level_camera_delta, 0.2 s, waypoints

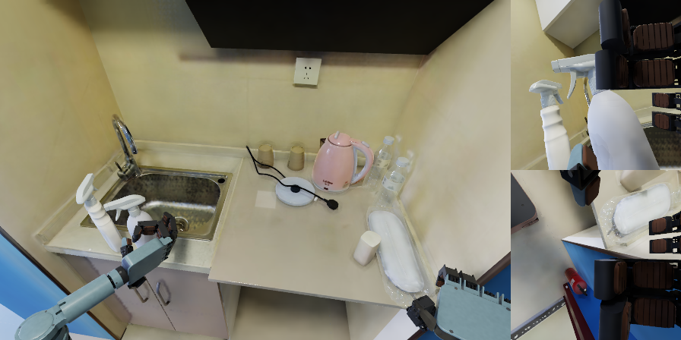R 377 542 208, 10 99 7, -86 12 -50, 85, tips -76 -61 117, -98 -158 118, -74 -171 114, -14 -81 61, 5 -92 52. L -320 564 425, -69 -18 70, 72 -17 67, 92, tips -75 63 115, -95 167 113, -71 179 110, -12 82 60, 8 92 53. Base. Camera 686, 0 63 78, 100 0 0

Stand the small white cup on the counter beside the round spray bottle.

R500500500500500500501t500500500i500501500m500499500r500500500l500500500 L508492487499500499504t501501499i500500500m500500500r500500501l500500500 B500500501
